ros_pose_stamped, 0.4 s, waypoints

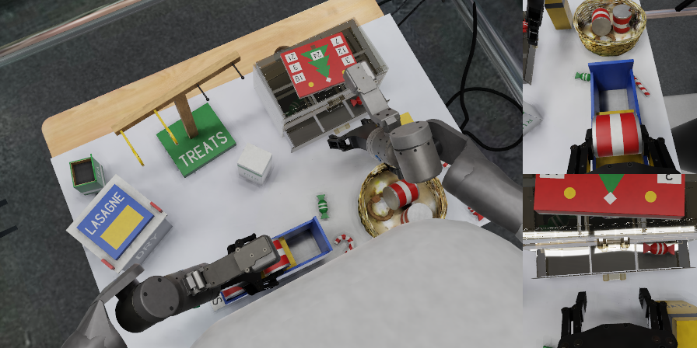R 361 -277 66, 50 0 -87, 1 -100 0, 65. L 205 -24 122, -1 -74 -67, -100 2 -1, 52. Camera 123 31 1012, 24 -12 -96, -44 -90 0
right_pose: {position: {x: 0.3610, y: -0.2767, z: 0.0659}, orientation: {x: 0.966, y: 0.007, z: 0.259, w: 0.001}}
right_gripper: {position: 0.0648}
left_pose: {position: {x: 0.2045, y: -0.0236, z: 0.1224}, orientation: {x: 0.641, y: -0.653, z: 0.285, w: 0.286}}
left_gripper: {position: 0.0519}

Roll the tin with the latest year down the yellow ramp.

right_pose: {position: {x: 0.3677, y: -0.2807, z: 0.0435}, orientation: {x: 0.966, y: 0.007, z: 0.260, w: 0.001}}
right_gripper: {position: 0.0484}
left_pose: {position: {x: 0.2045, y: -0.0242, z: 0.1224}, orientation: {x: 0.638, y: -0.654, z: 0.288, w: 0.287}}
left_gripper: {position: 0.0643}
